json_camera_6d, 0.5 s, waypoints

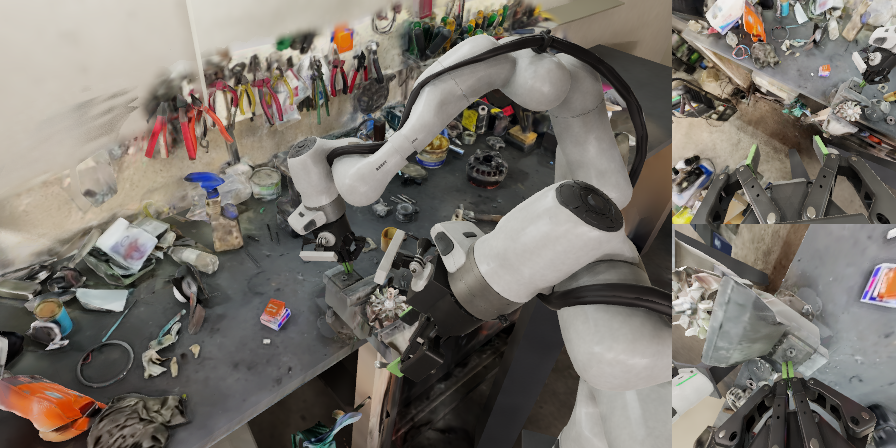R 32 105 1232, 30 77 57, -93 9 36, 4. L 91 175 725, -47 57 68, 29 -62 73, 88. Camera 997, 1 -77 -64
{"right": {"position": [0.032, 0.105, 1.232], "rotation": [-0.226, 0.632, -0.741, -0.928, 0.092, 0.362], "gripper": 0.004}, "left": {"position": [0.091, 0.175, 0.725], "rotation": [-0.835, -0.535, -0.129, 0.288, -0.625, 0.726], "gripper": 0.088}}

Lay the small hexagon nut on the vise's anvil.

{"right": {"position": [0.025, 0.107, 1.232], "rotation": [-0.217, 0.629, -0.746, -0.753, 0.378, 0.538], "gripper": 0.000}, "left": {"position": [0.091, 0.175, 0.725], "rotation": [-0.835, -0.535, -0.129, 0.288, -0.625, 0.726], "gripper": 0.088}}
